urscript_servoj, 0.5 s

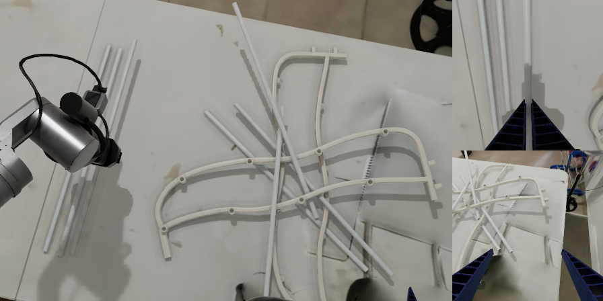R joints 50 -54 1 -132 -18 9 -68, 246 -318 152, 80 21 -56, 25 -97 -1, 103. L joints -32 64 -42 -87 62 63 63, 384 364 58, 19 -1 -98, -1 -100 1, 9. Camera 134 47 1162, 27 6 -96, 21 -98 0
servoj([0.8672, -0.9469, 0.0140, -2.3047, -0.3151, 0.1509, -1.1895]) # right
rq_move(0) # right
servoj([-0.5669, 1.1154, -0.7293, -1.5130, 1.0867, 1.0979, 1.1016]) # left
rq_move(234) # left

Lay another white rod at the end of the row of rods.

servoj([-0.5620, 1.0222, -0.7651, -1.3519, 1.0576, 1.0165, 1.1756]) # left
rq_move(255) # left
